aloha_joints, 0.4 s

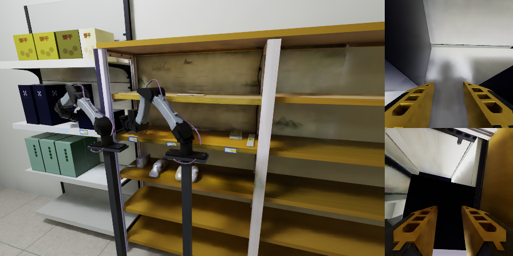R joints 66 139 70 66 8 77, 264 312 54, 53 85 -4, 17 -16 -97, 38. L joints 70 148 121 -42 62 60, 323 689 32, 89 -15 -44, -11 -99 11, 45. Camera -828 -508 359, 92 28 -26, 28 -96 0
[1.218, 2.591, 2.106, -0.733, 1.084, 1.048, 0.49, 1.157, 2.422, 1.230, 1.150, 0.146, 1.348, 0.41]

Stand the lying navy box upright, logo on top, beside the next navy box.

[1.203, 2.564, 2.023, -0.672, 1.093, 1.009, 0.50, 1.138, 2.413, 1.238, 1.139, 0.070, 1.349, 0.42]
